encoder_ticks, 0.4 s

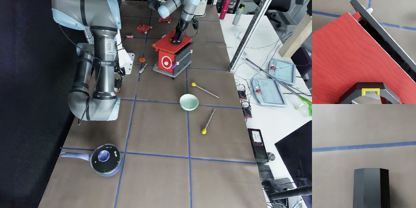R joints -11 -85 134 -107 85 195, 47 -267 86, -2 -20 -98, -100 10 0, 86. L joints -43 -157 -81 -63 -133 -62, 482 -19 272, -27 -5 -96, 15 -99 1, 83. Camera 404 -1125 1024, -3 57 -82, 100 7 1
1923,1080,3574,831,3014,4265,86,1561,264,1127,1331,535,1342,83

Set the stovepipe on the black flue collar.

1929,1063,3521,901,3017,4260,85,1563,269,1135,1317,533,1336,42
